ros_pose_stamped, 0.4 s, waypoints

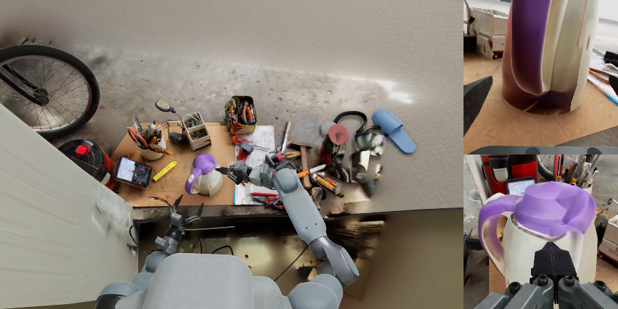R 516 43 310, 24 94 -26, 97 -24 0, 0. L 417 144 213, 92 -38 -4, -37 -92 16, 101. Camera 55 -49 1499, 41 2 -91, 3 -100 -1
right_pose: {position: {x: 0.5156, y: 0.0428, z: 0.3099}, orientation: {x: -0.628, y: -0.488, z: -0.478, w: 0.373}}
right_gripper: {position: 0.0000}
left_pose: {position: {x: 0.4167, y: 0.1436, z: 0.2133}, orientation: {x: 0.718, y: -0.080, z: 0.665, w: 0.189}}
left_gripper: {position: 0.1014}

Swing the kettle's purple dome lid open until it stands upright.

right_pose: {position: {x: 0.5160, y: 0.0493, z: 0.3262}, orientation: {x: -0.624, y: -0.489, z: -0.480, w: 0.375}}
left_pose: {position: {x: 0.4166, y: 0.1435, z: 0.2132}, orientation: {x: 0.718, y: -0.080, z: 0.665, w: 0.189}}
